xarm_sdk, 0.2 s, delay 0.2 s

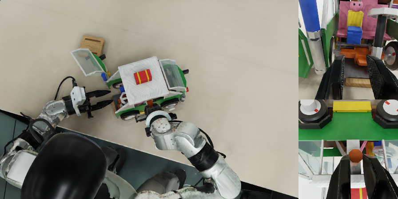R 274 -47 126, 52 40 -75, -62 79 -1, 16. L 273 97 55, 62 -78 -3, -78 -62 8, 27. Camera 55 -128 928, 28 11 -95, 36 -93 0
right.set_servo_cartesian([274.3, -47.2, 126.3, -179.3, 41.4, -141.3])
right.set_gripper_position(164)
left.set_servo_cartesian([272.8, 96.8, 54.7, 110.4, -85.3, 18.0])
left.set_gripper_position(284)

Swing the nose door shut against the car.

right.set_servo_cartesian([274.1, -47.3, 126.3, -179.3, 41.3, -141.3])
right.set_gripper_position(0)
left.set_servo_cartesian([265.0, 110.2, 69.0, 65.2, -87.2, 63.0])
left.set_gripper_position(277)
